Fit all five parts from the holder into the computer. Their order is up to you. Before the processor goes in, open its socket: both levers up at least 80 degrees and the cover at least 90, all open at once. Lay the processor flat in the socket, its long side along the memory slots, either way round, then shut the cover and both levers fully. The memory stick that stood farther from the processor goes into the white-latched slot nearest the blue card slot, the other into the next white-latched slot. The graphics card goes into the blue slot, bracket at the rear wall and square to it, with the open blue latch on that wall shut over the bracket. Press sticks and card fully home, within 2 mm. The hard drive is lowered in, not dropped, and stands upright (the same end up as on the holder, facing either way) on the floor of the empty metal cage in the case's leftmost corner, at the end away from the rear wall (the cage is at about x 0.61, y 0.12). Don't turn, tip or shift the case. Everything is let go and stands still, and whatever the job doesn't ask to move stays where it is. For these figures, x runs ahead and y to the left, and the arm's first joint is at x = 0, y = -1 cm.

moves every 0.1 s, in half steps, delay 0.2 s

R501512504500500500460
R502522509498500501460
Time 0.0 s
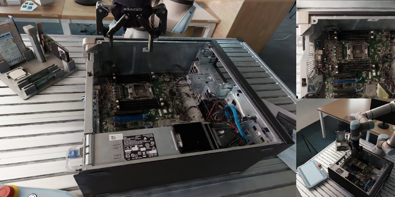C549 R498568345504600505599495513086

R506556522497498503460
R509584535495496504490
R515620551494496505460
R518646564494494505469
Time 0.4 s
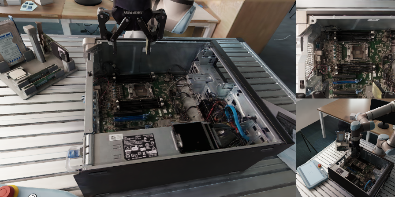C549 R499571346504600505599495513066

R518666566494494505482
R518680566494494505482
R514676552495496504492
R510670536495496504500
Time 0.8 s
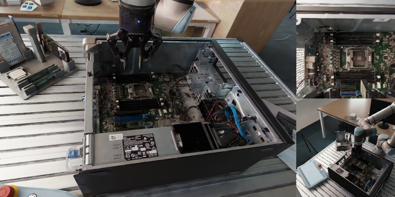C549 R500584351502600503599498515036

R506638522
R503608513
R501570507
R501542504
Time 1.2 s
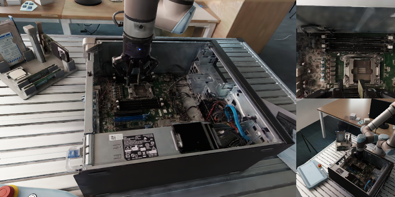C549 R502605357500600500599500517028

R500524503
R498512501
R500506500
hold
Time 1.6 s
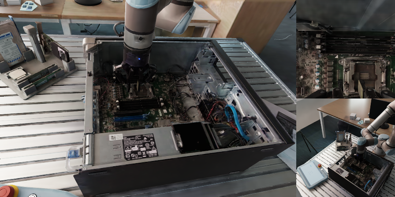C549 R502613358500600500598500518028

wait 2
R500508500
R500516500
R498522501
R500528503
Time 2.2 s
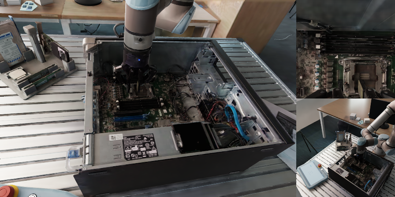C549 R502614358500600500598500518028

R500522503
R500516503
R500510500
R500504500
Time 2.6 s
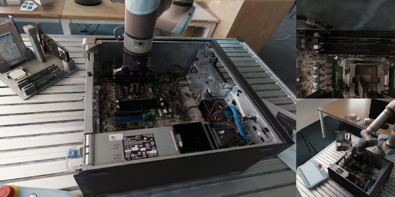C549 R502617358500600500598500518028

hold
hold
R500500500502500499471
R500500500502500499471
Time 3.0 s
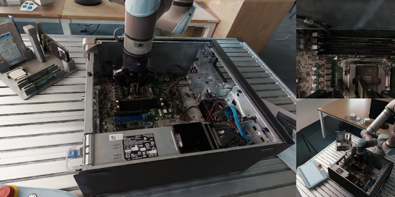C549 R502618358500600500598500518028

R500500500502500499471
hold
R502500499500500500482
R502500499500500500482
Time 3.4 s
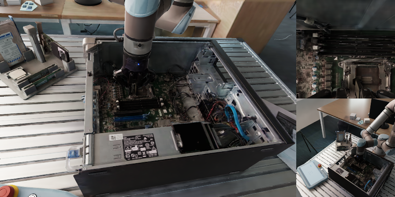C549 R502618358500600501598500518018

R502500499500500500482
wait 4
R500492500
R502486499
R502476499
R503470500
R506468500
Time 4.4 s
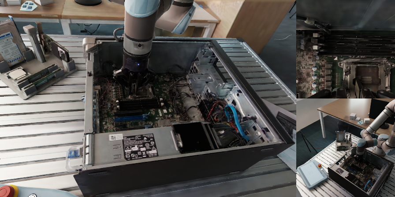C549 R502617358500600501598500518018

R508468501
R507474499
R506482500
R504490499
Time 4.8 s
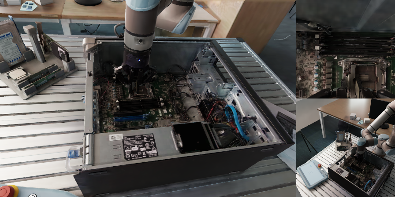C549 R502614358500600501598500518018

R504494499
R502496499
hold
hold
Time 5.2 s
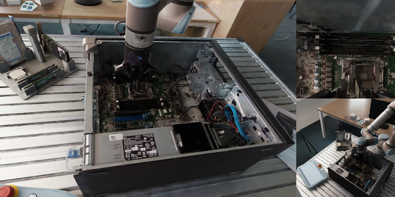C549 R503612358500600501598500518018

R502498499499500498514
R502498499499500498510
R502498499499500498510
R502498499500500500510
R500498500498500501506
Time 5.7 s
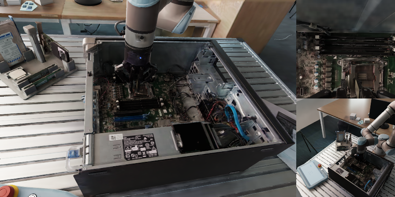C549 R503612358500600501598500518020

hold
hold
hold
hold
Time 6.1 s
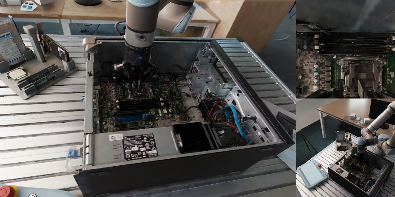C549 R503612358500600501598499518028

hold
hold
hold
hold
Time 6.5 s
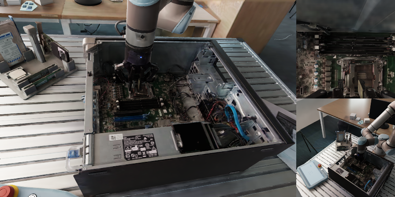C549 R503612358500600500598500518028

R500508500
R499516498
R506518500
R510520502
R513506502
R513494502
R515480502
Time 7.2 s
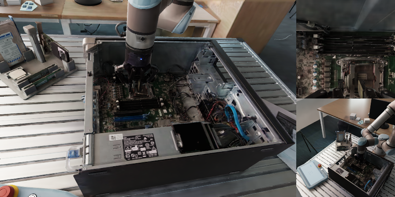C549 R503614358500600500598500518028

R517470504
R522460504
R528454505
R541448507
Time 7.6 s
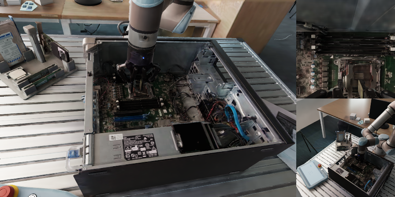C549 R505612358499600500598501518028

R552444508
R567450510
R578456514
R587470514
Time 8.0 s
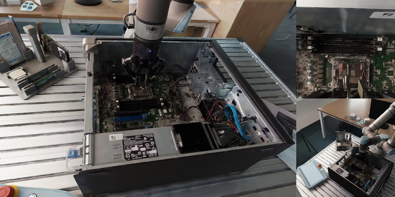C549 R509606359500600500598500518028

R591482516
R584496514
R577504512
R555506508
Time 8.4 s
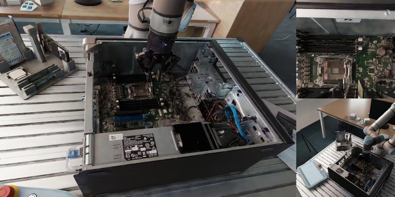C549 R519602361500600500598500518028

R537506505
R520506504
R510504502
R504502502
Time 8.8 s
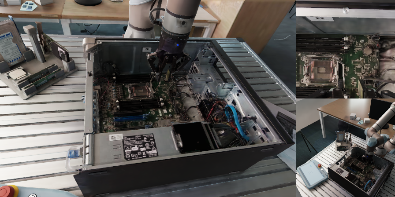C549 R526603362500600500598500518028

hold
hold
hold
R497486500
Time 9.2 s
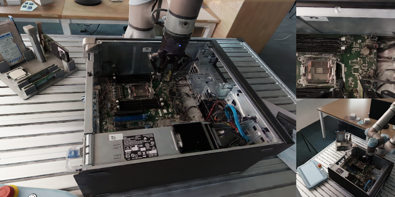C549 R528603363500600500598500518028

R500470500
R499444498500508497500
R496422495499516498500
R477440483496542495512
R459464472495568494512
R440486459491598489512
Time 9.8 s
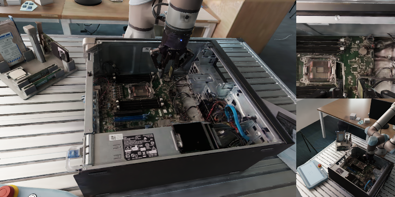C549 R528598363500600500599500515028

R427502450491622487512
R419506444490638485500
R414512445488648484500
R412508442488652484500
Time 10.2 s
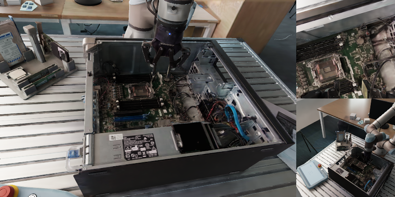C549 R523595359503600497599497486040

R409506439487654482500
R409520441488644484500
R409536444490632485500
R423574458492602488500
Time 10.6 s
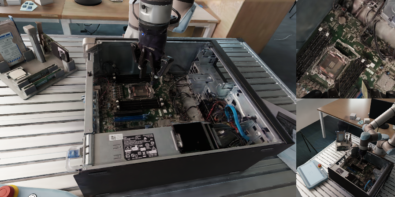C549 R512596351506599489566488426040

R435608472495574491500
R454610484496546495500
R467600492497526497500
R479570497499514498500
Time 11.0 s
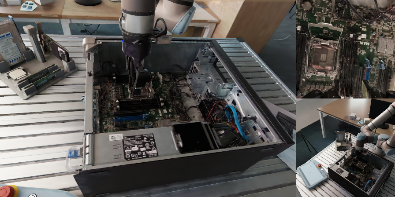C549 R502604346504598483526482405040

R489544499499508498500
R493524501
R496512501
R497506500
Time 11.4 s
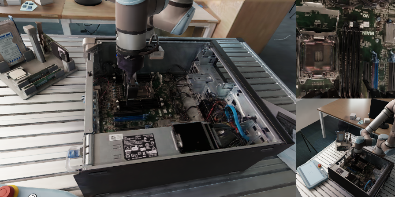C549 R499613345503598482518481403040

hold
hold
hold
hold
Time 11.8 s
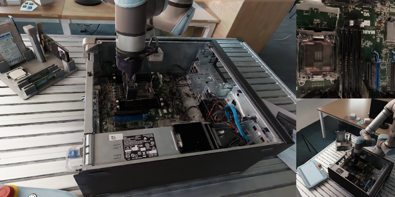C549 R499614345504598481517481403040

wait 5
R500502500
R500506500
R500512500
R500518500
R501520502
R501518502
R501514502
R501510502
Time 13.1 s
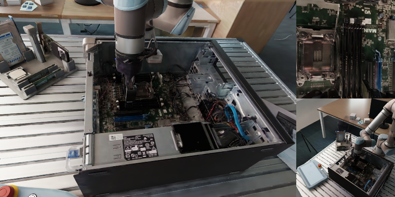C549 R499616345504598481517481403040

R501506502
hold
hold
hold
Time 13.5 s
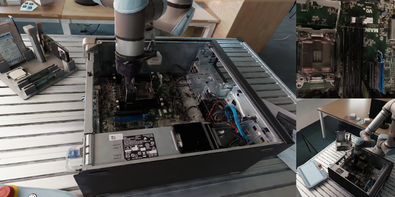C549 R499617345504598481517481403040

hold
R502500499
R502500496
R502500493
R502500490
R502500493
R502500493
R503494495
R503486495
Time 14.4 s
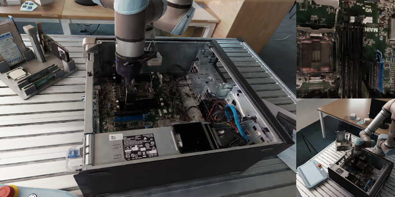C549 R499618344503598482517481403040

R505476496
R505466496
R507454496
R510446496
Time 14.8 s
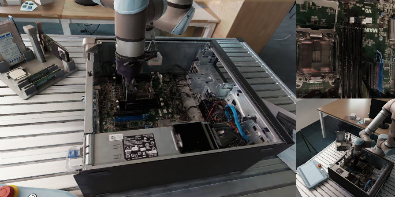C549 R499617345503598482517482403040

R520434498
R530424501
R544420501
R554418504
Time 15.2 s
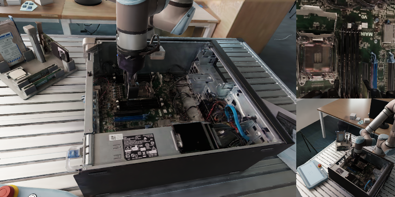C549 R500612345504598482517482403040

R566424506
R575430506
R579442508
R582454508
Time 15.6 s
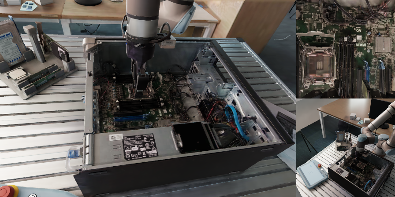C549 R507603346504598482517482403040

R573466508
R566478509
R546486507
R530490503
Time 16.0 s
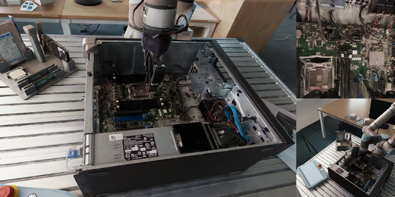C549 R515597347504598482517481403040

R515492508
R505494514
R501496513
R498498513
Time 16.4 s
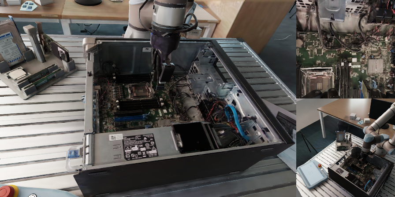C549 R521596348504598482517481403040

R498498507
R498498504
hold
hold
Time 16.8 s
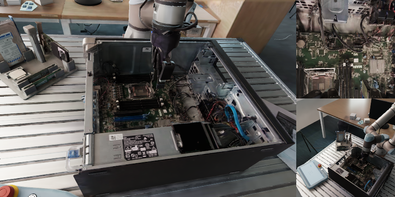C549 R521596349504598481517481403040

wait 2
R481492493
R464486486
R450494509517500504475
R440502534532500506475
R441520591566500511475
R445534641594500516490
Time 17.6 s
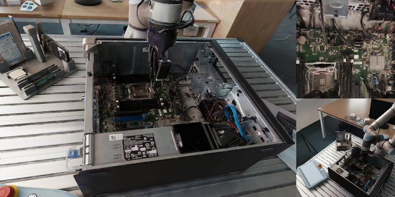C549 R517595349503599483517483403040

R462572642594498516487
R480604629583498515500
R494606590557498511500
R503600556535498507500
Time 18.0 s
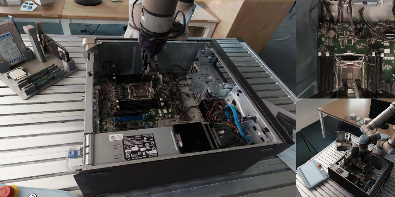C549 R511600363498599515517515403015

R505572533518500503500
R505546517508500501500
R504526507
R503514503
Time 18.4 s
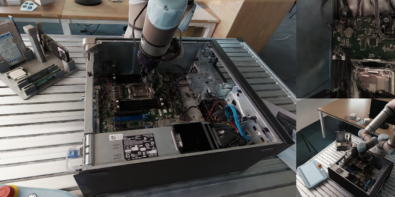C549 R510611371494594533516533407015

R501508502
R500504500
hold
hold
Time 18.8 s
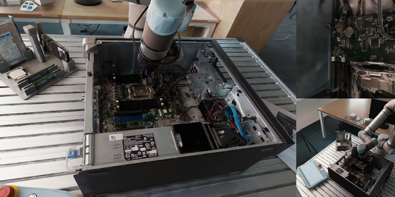C549 R511614372495594534516534408015

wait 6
R500506500
R501510502
R501514502
R501518502
R501516502
R501512502
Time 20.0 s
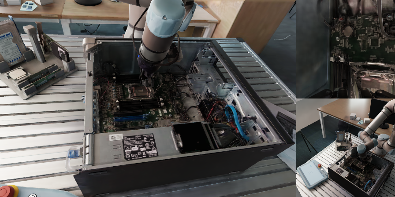C549 R511615372495594534516534408015

R501508502
R501504502
hold
hold
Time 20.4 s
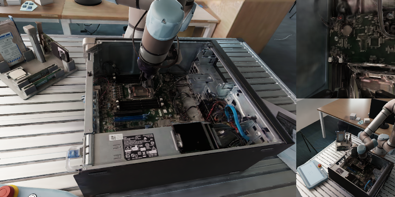C549 R511616372495594534516534408015

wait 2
R500500503
hold
R500500506
R498500507
R500500506
R498500504
hold
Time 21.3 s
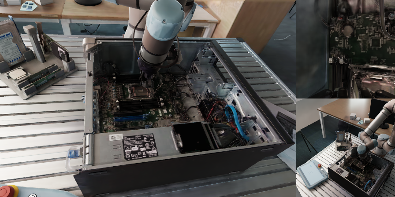C549 R511617373495594534516534408015

hold
R500494503
R500488503
R497480503
R497474503
R494468502
R491464502
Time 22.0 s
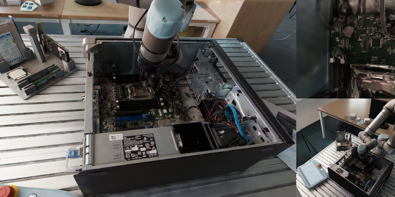C549 R511616373495594534516534407015

R484460500
R480456499
R472456498
R466458498
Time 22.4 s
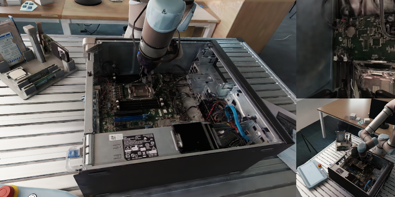C549 R510612373495594534516534407015

R459462496
R455468494
R451474495
R448480495
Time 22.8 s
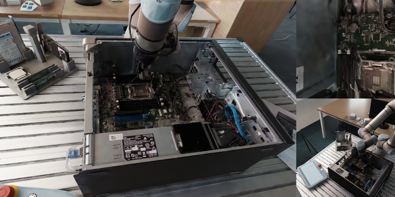C549 R507607372495594534516534407015

R449488494
R451492495
R463496498
R475498498
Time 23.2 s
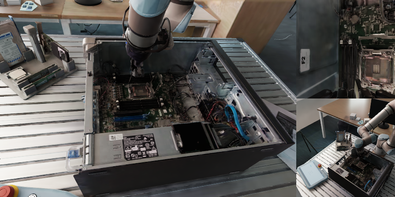C549 R501604371495594533516534407015

R485500498
R490500495
R495500497
R496500495
